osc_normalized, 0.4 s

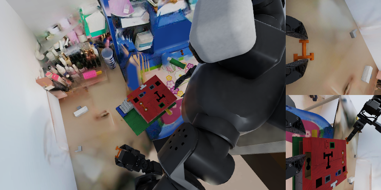R 122 -90 95, 30 81 -50, 94 -35 0, 47. L 237 333 15, 71 10 -70, 14 -99 0, 48. Camera 111 304 1000, 17 -30 -94, -86 -51 0

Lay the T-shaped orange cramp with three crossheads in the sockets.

[0.000, 0.000, 0.000, 0.000, 0.000, 0.000, -0.04, -0.008, -0.002, 0.058, 0.000, 0.019, -0.003, 0.90]
